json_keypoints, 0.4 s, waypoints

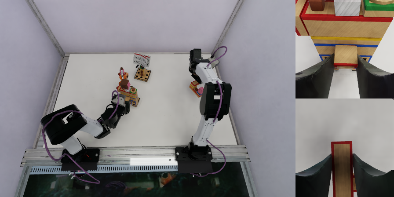R 427 -396 114, 30 -61 -73, -86 -50 7, 31. L 294 62 99, 93 -34 -9, -35 -94 0, 31. Camera -154 -36 928, 48 -3 -88, -2 -100 2
{"right": {"points": [391.1, -322.6, 201.6, 449.1, -383.2, 112.0, 405.2, -409.0, 115.6]}, "left": {"points": [182.2, 103.3, 110.3, 285.5, 38.0, 99.4, 303.1, 85.8, 99.6]}}

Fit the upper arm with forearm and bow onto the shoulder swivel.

{"right": {"points": [358.6, -297.5, 233.2, 431.8, -338.8, 146.9, 420.5, -355.3, 147.6]}, "left": {"points": [182.3, 103.3, 110.3, 291.0, 52.5, 99.5, 297.9, 71.3, 99.5]}}
